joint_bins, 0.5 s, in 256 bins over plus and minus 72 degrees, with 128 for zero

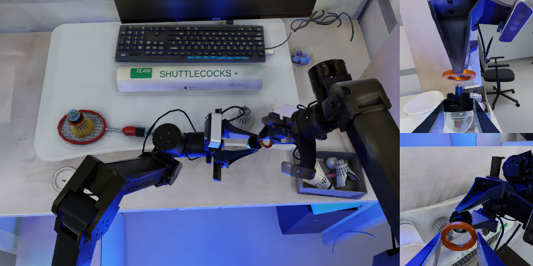R joints 9 92 91 -73 -32 -164, 325 -153 220, 11 55 -83, 2 83 55, 39. L joints -35 127 69 76 59 -7, 332 -122 181, -9 -98 18, -99 8 -8, 32. Camera 14 5 909, 43 -2 -90, -5 -100 -1

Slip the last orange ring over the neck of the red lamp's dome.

130 128 125 132 130 130 0 128 128 128 128 128 128 0
